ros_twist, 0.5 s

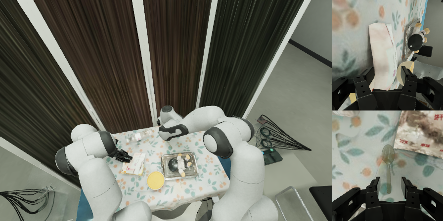R 555 12 75, 0 0 -100, 45 -89 0, 38. L 421 308 49, -31 -83 -47, -5 -48 88, 50. Camera -82 52 1092, 67 -4 -74, -9 -100 -3

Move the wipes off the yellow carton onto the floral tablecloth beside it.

right_twist: {linear: {x: 0.000, y: 0.001, z: 0.000}, angular: {x: 0.00, y: 0.00, z: 0.00}}
right_gripper: {position: 0.038}
left_twist: {linear: {x: 0.001, y: 0.000, z: -0.002}, angular: {x: 0.00, y: 0.00, z: 0.00}}
left_gripper: {position: 0.050}
